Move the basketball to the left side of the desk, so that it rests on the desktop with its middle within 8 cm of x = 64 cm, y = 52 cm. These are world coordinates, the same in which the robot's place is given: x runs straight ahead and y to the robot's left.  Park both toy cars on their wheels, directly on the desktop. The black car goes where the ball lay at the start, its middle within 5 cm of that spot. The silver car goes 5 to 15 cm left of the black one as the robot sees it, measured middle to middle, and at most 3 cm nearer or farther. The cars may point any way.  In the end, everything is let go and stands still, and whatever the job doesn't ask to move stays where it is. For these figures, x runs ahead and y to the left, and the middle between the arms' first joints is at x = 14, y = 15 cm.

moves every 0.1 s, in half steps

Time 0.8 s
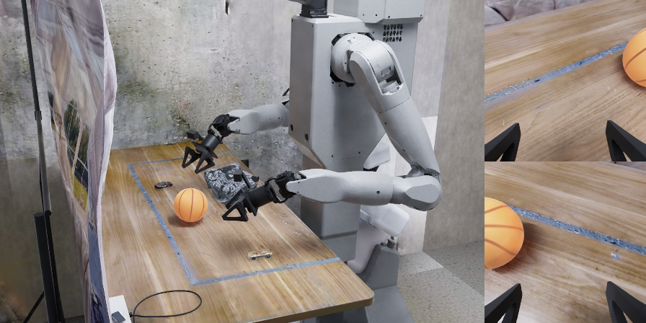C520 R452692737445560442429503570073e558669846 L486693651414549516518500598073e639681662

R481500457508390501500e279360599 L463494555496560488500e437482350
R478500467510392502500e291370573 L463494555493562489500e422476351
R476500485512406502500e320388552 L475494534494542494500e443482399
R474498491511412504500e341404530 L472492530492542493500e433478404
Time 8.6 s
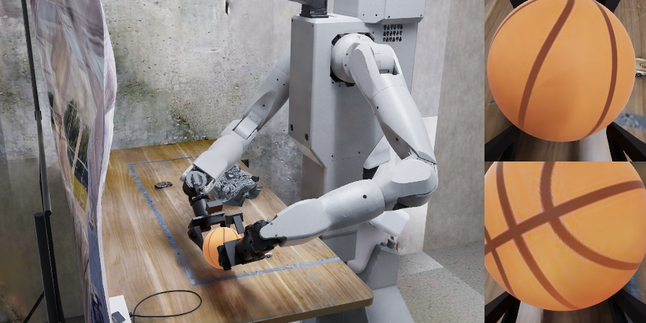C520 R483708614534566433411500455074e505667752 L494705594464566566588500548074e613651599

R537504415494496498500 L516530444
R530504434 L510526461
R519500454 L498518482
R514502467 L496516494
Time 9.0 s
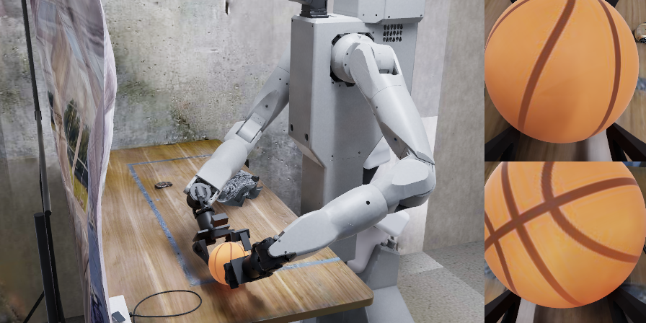C520 R487713605535566433411501454074e508665742 L498712585464566566588500548074e611651599

R513498477 L492514504
R513496481e491488490 L493510508
R511488483e489488494 L490504509
R507484488 L490500511
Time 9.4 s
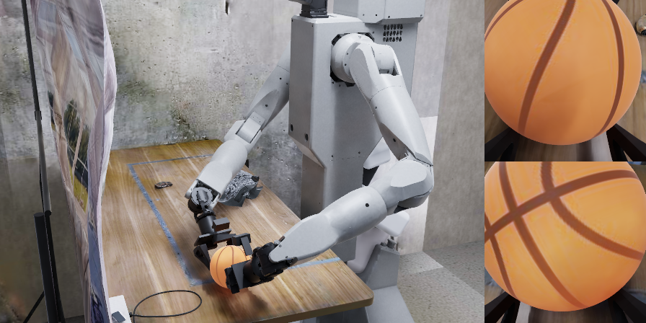C520 R488715604535565433411500454074e508664741 L499714584465566566588499548075e611652599

R506484489 L489498513
R507484488 L491498512
R509484488 L490496511
R509484488 L491498512
R509484488 L492496510
R509484488 L492496510
R504492495498500499500 L497500501
R502500501500500500500 L503502492500500500500
R495500513 L511500483
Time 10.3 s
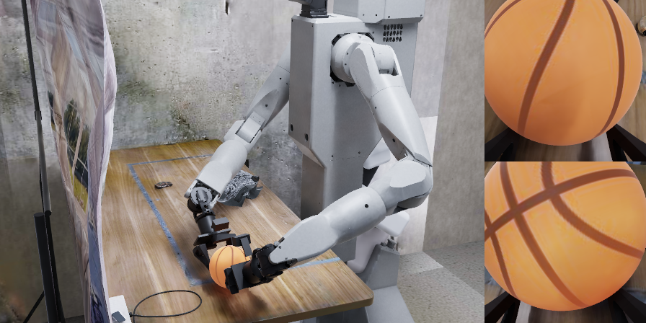C520 R487715604535565433411500454074e507664741 L499714584464566566588500548075e610652599

R489498526 L515500469
R477492551 L522494457
R465490573 L529492449
R456496605504512501500e471520611 L536488453497492497500
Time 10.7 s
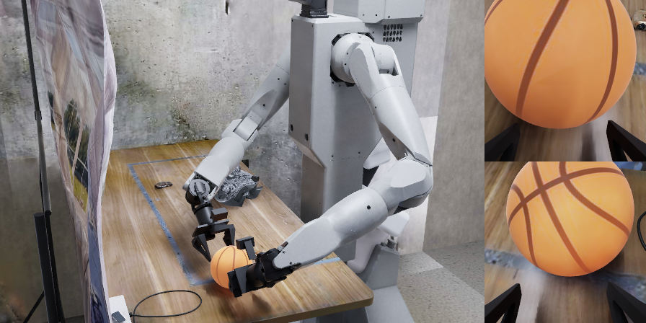C520 R485710612535564432412499453074e504666750 L501714581464564568588500547075e611651599

R451498618506520502500e479526629 L543484452495486496500e549458475
R466502590504514501500e490520594 L538492465495490496500e540464478
R470504595504518501500e503522599 L541492474494490494500
R478504567504516501500 L536490489495488496500
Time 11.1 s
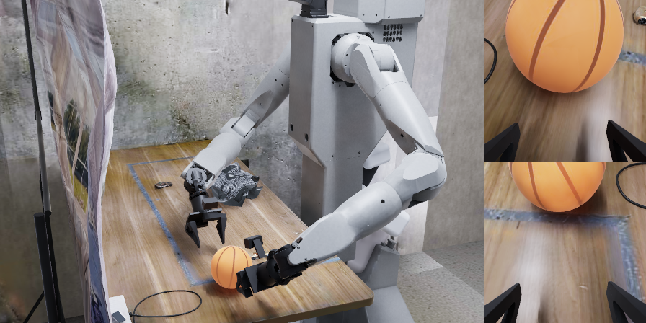C520 R478709629526566430407499464074e502669769 L506710576458565563583501555075e619646596

R482496585503516499500 L545492499498488495500
R478502560504514499500 L548496490495486492500
R478498584504518501500 L545496493495486492500
R474508565506516502500 L538488501495486496500
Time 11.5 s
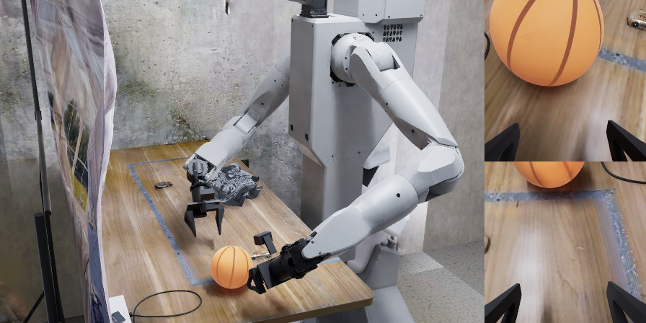C520 R474707642519567428403499474074e504672781 L512709577453567558578500563075e629641595

R497504533 L528494504497490497500
R480510563504516499500 L532498505496490494500
R487496548502514501500 L532496505496488494500
R496506535 L533498510498492493500
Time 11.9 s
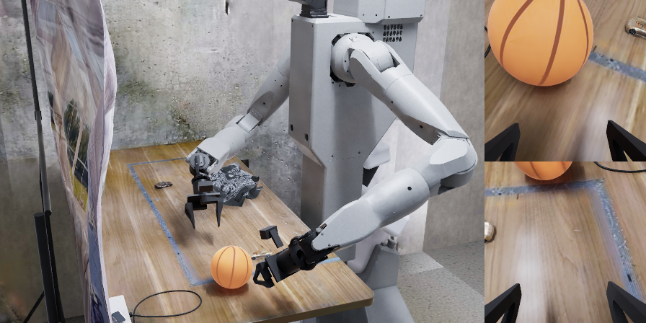C520 R472706650514567427402500481074e507673790 L516707580449567553573500569075e637636595

R478514567506516500500 L529498508496490494500
R484498551504514501500 L524492511495486496500
R482502585504520499500 L527490520498486495500
R481512565506516500500 L534498525496484492500
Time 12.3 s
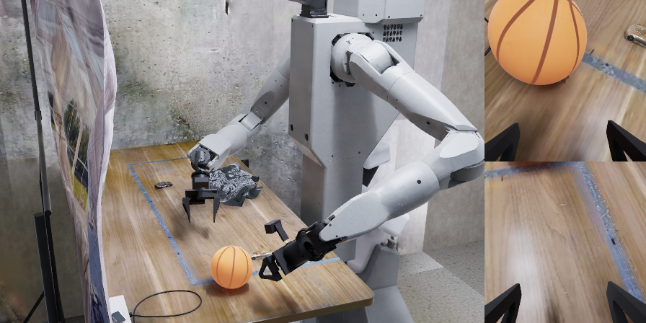C520 R468705661505569428400499492074e510674798 L519704582445569547565501576075e645633597

R485504584504520499500 L533502531496482492500
R488512562507514498500 L528500529498484493500
R486500580504520499500 L532500541498478493500
R473506611507530498500 L532496548496470492500
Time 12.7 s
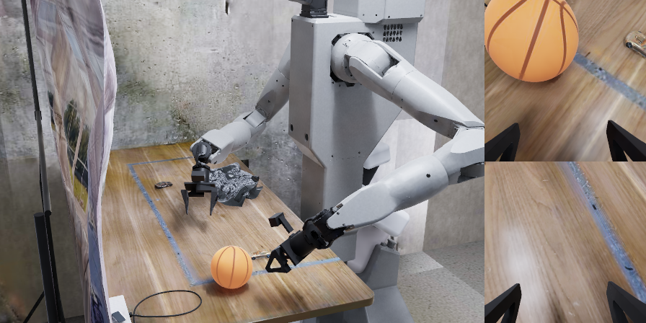C520 R464704675495570429400499506074e516675810 L523702588440572536553501585075e654633602

R469498633506536500500e555494596 L536498564498468493500e569542580
R474516644511538498500e556488599 L534502570500470494500e561556590
R476512638510536495500 L526502563498464493500e553560596
R475506634508536496500 L519494566498464493500e543560598
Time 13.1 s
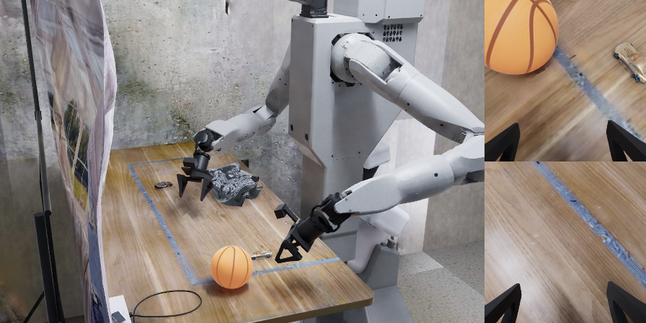C520 R455703702477574436406499533074e527673827 L528702601437574522533500594075e665641618

R477506630508534496500 L516490567498464493500e535558598
R480510633506534494500e560482568 L511494564498464495500e526558599
R480510633506536494500e555478566 L509494565498466495500
R474510637510534495500 L505498568498466493500
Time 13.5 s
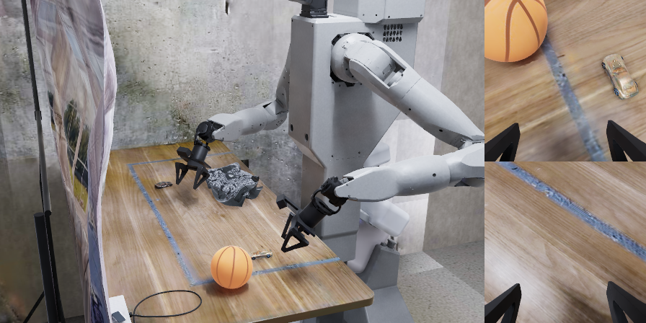C520 R449702727463576446417500556074e539671839 L530701613437578505508501600075e669652636

R474506631508532496500 L500498570500468494500
R478508626506530494500 L493496566499466496500
R477512628506530494500e531462560 L489498566499466496500
R472512630506526496500 L487504565499468496500
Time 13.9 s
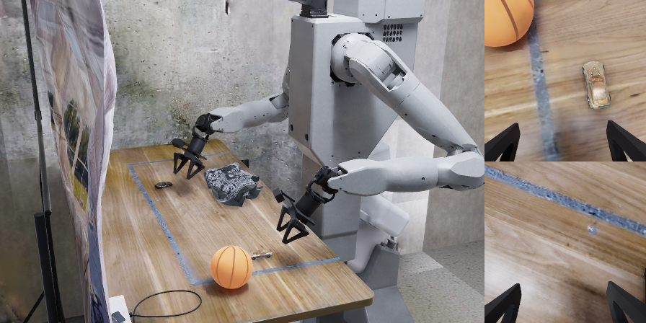C520 R442702752455578457432501573074e546665849 L529701626439579492486500599075e668662653

R465508634507526498500 L489508572500472494500e491502484
R469514623506520496500 L488510557498480493500
R476520608504514495500e495434566 L484512551499486496500
R480522578503508497500e476426566 L480510527
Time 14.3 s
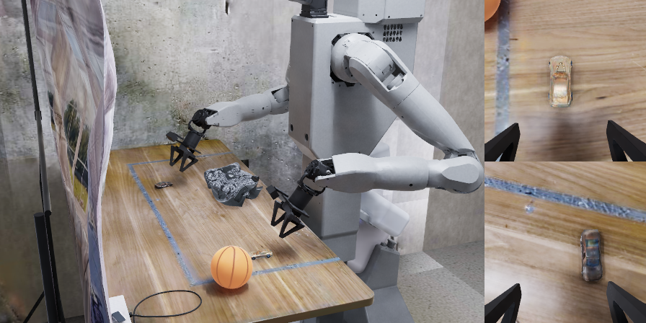C520 R436703773451579464442502582074e549658857 L526704640443581487475498597075e666664653

R475518570506504500500e468426561 L484514503e485500465
R479510546506500500500 L491510488e492490452
R490504522 L497504484494502498500
L500502487
